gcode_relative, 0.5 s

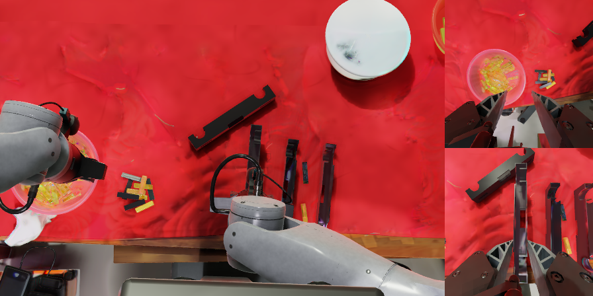R 199 -33 58, 29 -2 -96, -6 -100 1, 21. L 224 275 128, 0 0 -100, -19 -98 0, 44. Camera 98 14 1086, 19 1 -98, 4 -100 0

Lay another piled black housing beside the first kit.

T1 G91 G1 X-0.9 Y0.5 Z-11.6 A0.2 B-0.6 C-1.1 S0.0
T2 G91 G1 X0.0 Y0.0 Z0.0 A0.0 B0.0 C0.0 S44.0
